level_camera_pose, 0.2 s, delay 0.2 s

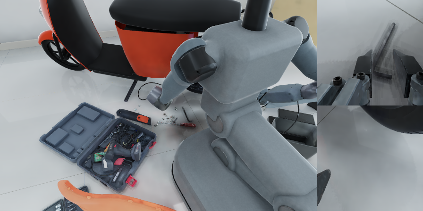R 469 935 1005, -55 60 58, 73 0 69, 101. L 112 1011 1134, 35 56 75, 91 0 -42, 23. Camera 1033, 0 71 70, 100 0 0
R617734501445560558573500569101 L528753533535556575591500458023

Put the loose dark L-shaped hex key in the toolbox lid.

L528756535535556575591500458022
